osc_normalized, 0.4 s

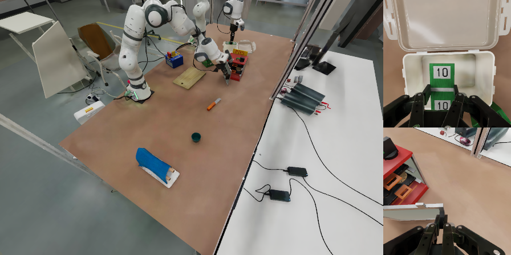R 584 -83 134, 46 35 -81, 61 -79 0, 11. L 400 442 144, 0 1 -100, 38 -92 -1, 49. Camera 882 -1151 891, -31 49 -81, 86 51 -2

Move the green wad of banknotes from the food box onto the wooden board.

[-0.255, -0.082, 0.001, 0.001, 0.001, -0.434, 1.00, 0.002, 0.001, 0.003, 0.000, 0.000, 0.000, 0.38]
